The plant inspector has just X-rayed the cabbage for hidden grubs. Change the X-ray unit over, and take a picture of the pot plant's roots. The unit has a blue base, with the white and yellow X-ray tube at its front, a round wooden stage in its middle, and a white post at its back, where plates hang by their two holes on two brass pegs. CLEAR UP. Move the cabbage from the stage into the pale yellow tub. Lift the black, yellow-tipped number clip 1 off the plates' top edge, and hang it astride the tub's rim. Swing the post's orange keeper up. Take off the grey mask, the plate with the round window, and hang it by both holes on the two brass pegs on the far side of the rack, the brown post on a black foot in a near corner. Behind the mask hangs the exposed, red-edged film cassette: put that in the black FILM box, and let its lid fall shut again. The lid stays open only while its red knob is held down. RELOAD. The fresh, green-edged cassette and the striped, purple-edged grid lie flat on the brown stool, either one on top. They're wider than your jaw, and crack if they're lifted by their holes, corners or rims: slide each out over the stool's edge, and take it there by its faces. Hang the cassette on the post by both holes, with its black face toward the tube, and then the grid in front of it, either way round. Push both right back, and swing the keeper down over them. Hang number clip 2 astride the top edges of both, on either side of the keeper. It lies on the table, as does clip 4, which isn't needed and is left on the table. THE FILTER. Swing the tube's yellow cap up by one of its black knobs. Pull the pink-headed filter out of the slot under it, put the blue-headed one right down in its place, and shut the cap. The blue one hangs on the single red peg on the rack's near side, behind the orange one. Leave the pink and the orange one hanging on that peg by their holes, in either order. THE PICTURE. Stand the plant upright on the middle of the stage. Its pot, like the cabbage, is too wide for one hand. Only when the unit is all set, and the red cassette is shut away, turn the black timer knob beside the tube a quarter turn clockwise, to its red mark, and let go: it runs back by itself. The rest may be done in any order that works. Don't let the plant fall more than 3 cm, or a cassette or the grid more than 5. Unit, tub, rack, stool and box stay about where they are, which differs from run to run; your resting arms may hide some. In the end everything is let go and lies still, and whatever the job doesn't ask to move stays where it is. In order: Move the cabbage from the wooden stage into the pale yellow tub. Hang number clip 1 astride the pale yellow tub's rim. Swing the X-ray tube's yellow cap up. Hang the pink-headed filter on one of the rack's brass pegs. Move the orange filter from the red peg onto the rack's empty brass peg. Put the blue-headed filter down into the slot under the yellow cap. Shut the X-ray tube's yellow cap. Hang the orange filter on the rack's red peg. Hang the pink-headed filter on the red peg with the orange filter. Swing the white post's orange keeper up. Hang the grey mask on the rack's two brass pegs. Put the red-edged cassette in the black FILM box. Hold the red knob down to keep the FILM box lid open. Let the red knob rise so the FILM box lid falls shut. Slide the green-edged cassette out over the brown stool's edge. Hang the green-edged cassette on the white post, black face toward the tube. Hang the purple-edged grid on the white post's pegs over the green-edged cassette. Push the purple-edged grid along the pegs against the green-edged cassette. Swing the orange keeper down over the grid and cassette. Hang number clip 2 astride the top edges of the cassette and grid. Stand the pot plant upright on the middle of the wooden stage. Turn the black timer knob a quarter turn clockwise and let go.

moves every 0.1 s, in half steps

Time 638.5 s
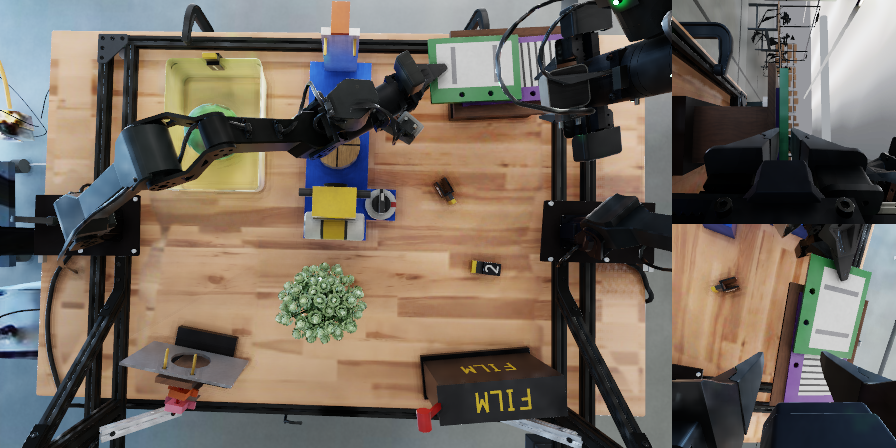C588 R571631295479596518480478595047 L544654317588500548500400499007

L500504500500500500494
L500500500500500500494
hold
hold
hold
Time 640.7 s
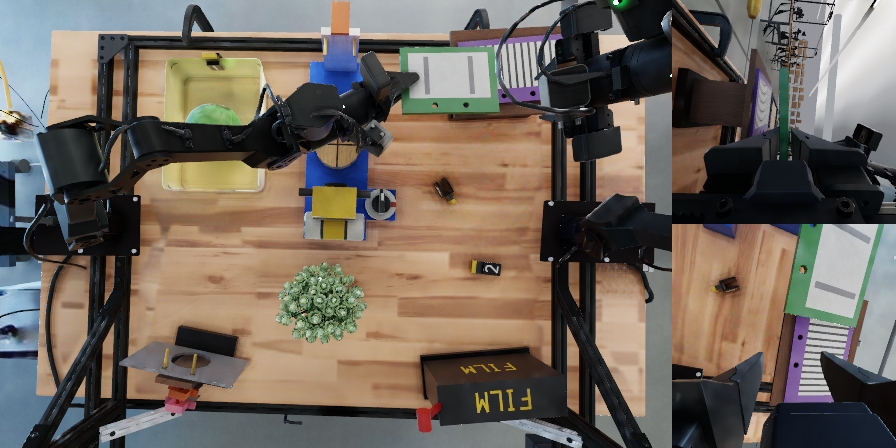C588 R571631295479596518480478595047 L529644308589507545502401512007

L473500487484504501494
L473500487484504501494
L472498485484504501494
L472500488483504500494
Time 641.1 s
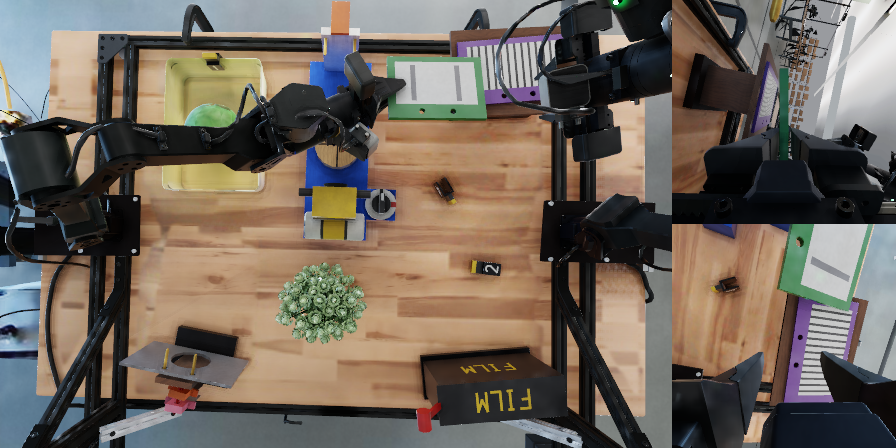C588 R571631295479596518480478595047 L524644305590512542503403523007

L472502491483504500494
L472504491482504501494
L472506491482504501494
L478502494487502501494
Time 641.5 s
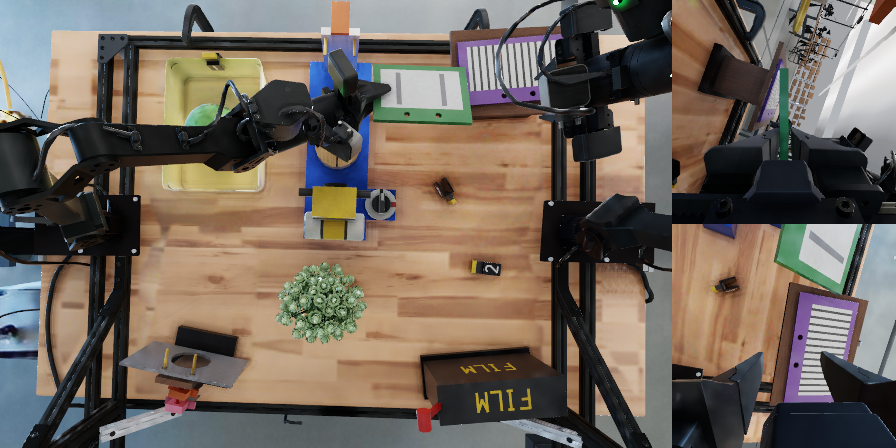C588 R571631295479596518480478595047 L519645304591518538504406534007

R490502504501496501500 L480502494487502501494
R477502508500492503500 L480504494486502500494
R470504509501492504500 L478506494483502500494
R470502509501492504500 L479506495484502501494
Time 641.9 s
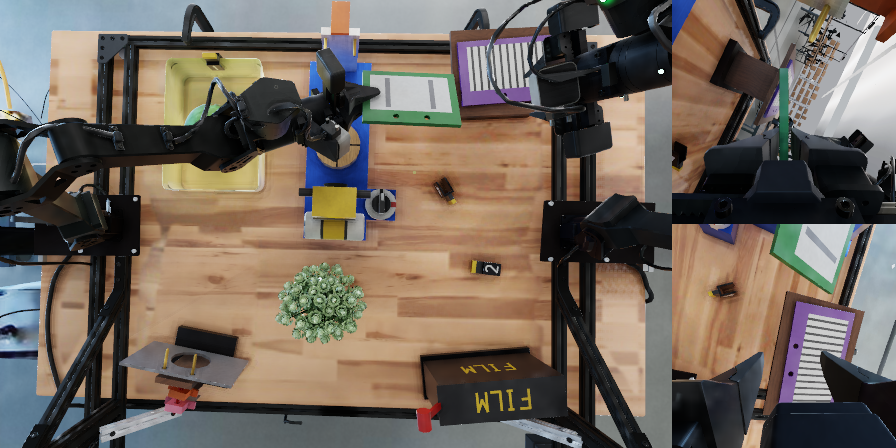C588 R567632296477596518476477594047 L515646302591522536504410544007

R472502508503492503500 L477504497484502501494
R481500507501494501500 L486502497490502501494
R480502505501494501500 L490502498493502501494
R476502506501494504500 L489504500492502500494
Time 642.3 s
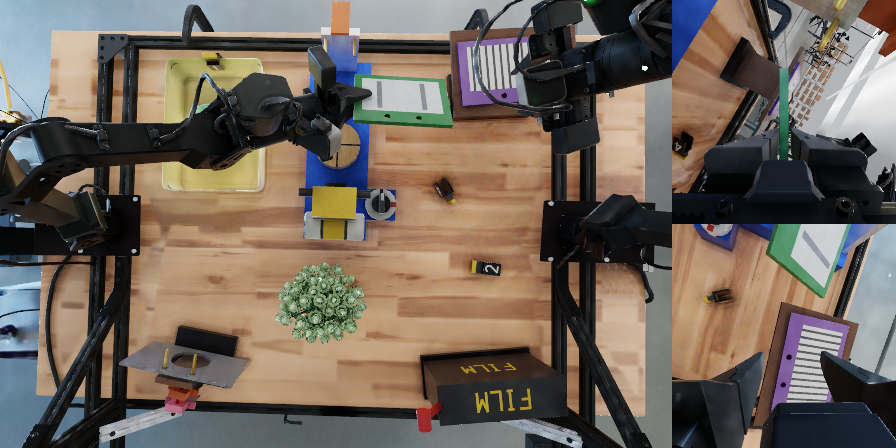C588 R563633297475595518473475593047 L512647302591525533506414550007

R470502506501492504500 L487506498490502501494
R469502505501490504500 L487504498489500500494
R470504506503490503500 L486502500489500500494
R469504505503492503500 L486504500489502500494
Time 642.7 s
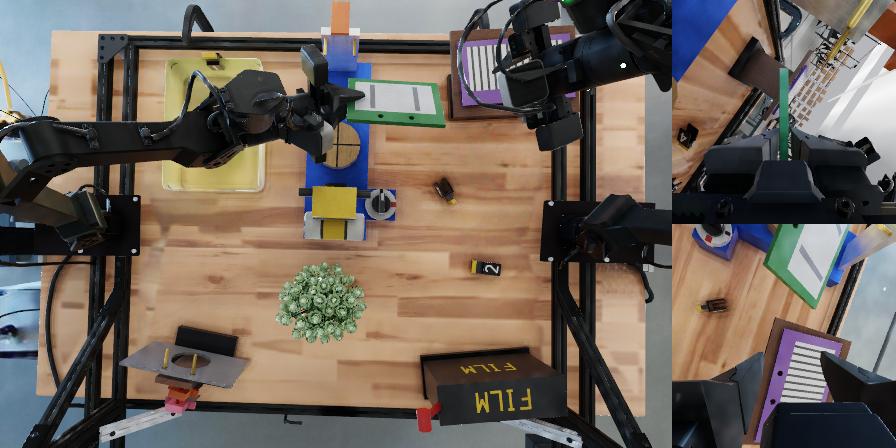C588 R557634299471594517468473591047 L509648302591528531506418557007

R470504506503492503500 L486504500490502501494
R474502505501494504500 L490506498491500503494
R474504505500494503500 L489506497490500501494
R473504504500492503500 L486506500489502500494
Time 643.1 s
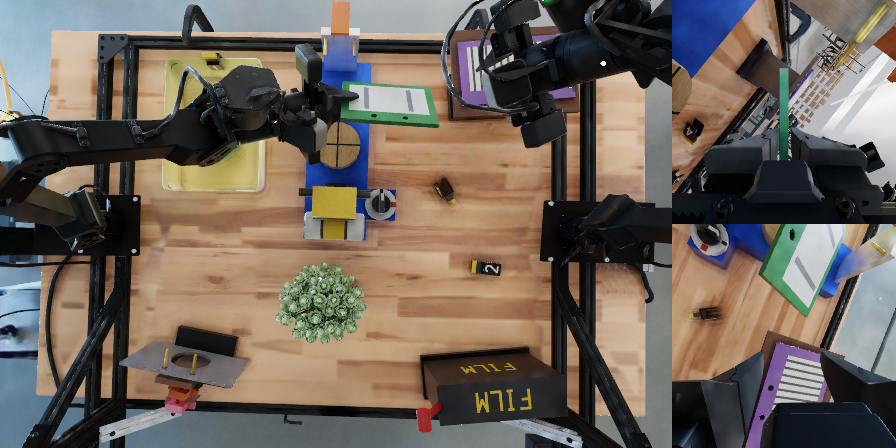C588 R552634300469593517464472589047 L506649301591531528507422562007

R469504502503492503500 L484506501486502500494
R469504502503492503500 L484506501484500501494
R470504503503492503500 L484506501487500501494
R473504504501492504500 L486506500487502501494
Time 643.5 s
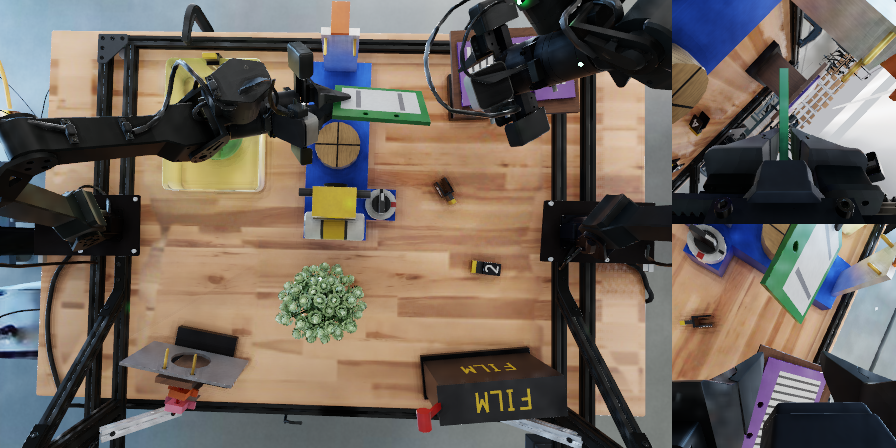C588 R546635300466593516460470586047 L503650301591534525507429570007

R472504502501492504500 L483508502482502501494
R472504502501492504500 L477512502474500502494
R473506501503492503500 L474514505474500502494
R483502500 L474514508473500501494
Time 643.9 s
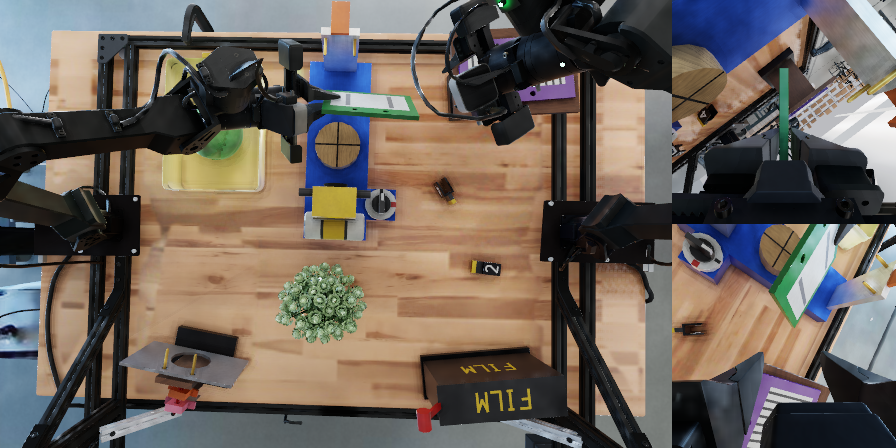C588 R541636300463591516456468584047 L499653302590538519508441580007

R494500500 L477514508472500502494
L480512508472500502494
L480510511473500501494
L480512514473500501494
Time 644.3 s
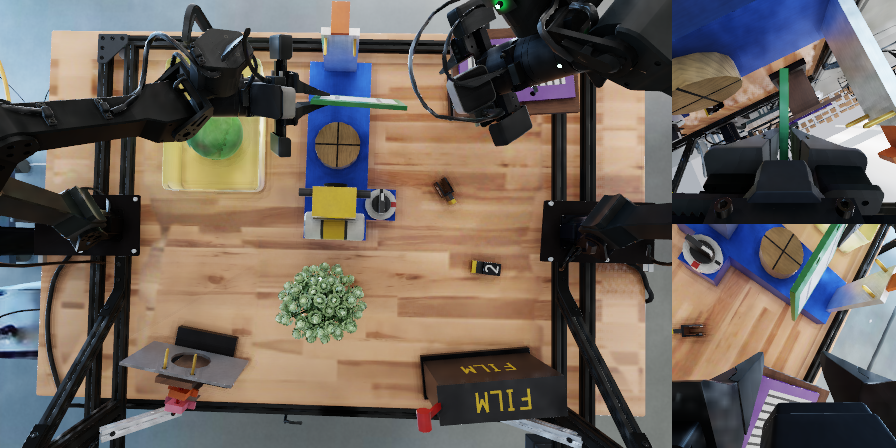C588 R540636300462591516456467583047 L494656304590542512508458590007

L483510514474500502494
L486508514476500501494
L487508515479498501494
L488508517480498499494
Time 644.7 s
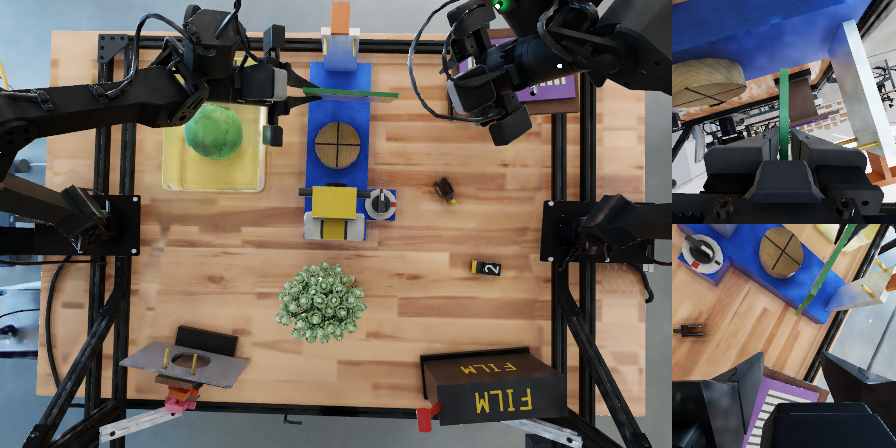C588 R540636300462591516456467583047 L491658306589545506507473596007

L490506515483498500494
L493504510489500500494
L494502508492500500494
L496504510490500501494
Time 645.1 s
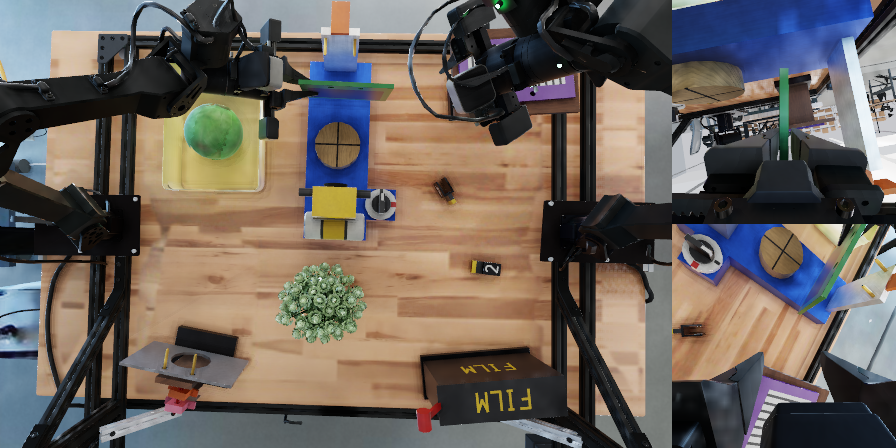C588 R540636300462591516456467583047 L490659308589545503506482598007

L494506511489500500494
L495502513490500498494
L496502510492500500494
L497500508494500500494
